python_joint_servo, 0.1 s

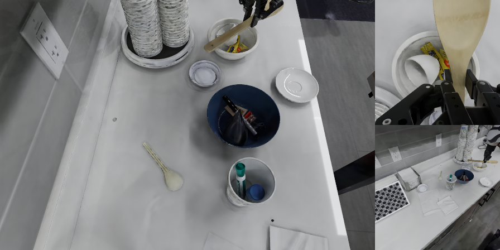R joints -7 25 -20 -101 11 125 -74, 604 -263 114, 2 1 -100, -70 72 -1, 23. Camera 748 307 573, 3 -45 -89, -100 -5 0
arm.servo_j([-0.114, 0.434, -0.343, -1.757, 0.195, 2.190, -1.287])
arm.gripper.move(0.023)

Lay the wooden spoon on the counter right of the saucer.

arm.servo_j([-0.111, 0.450, -0.350, -1.728, 0.181, 2.162, -1.260])
arm.gripper.move(0.000)
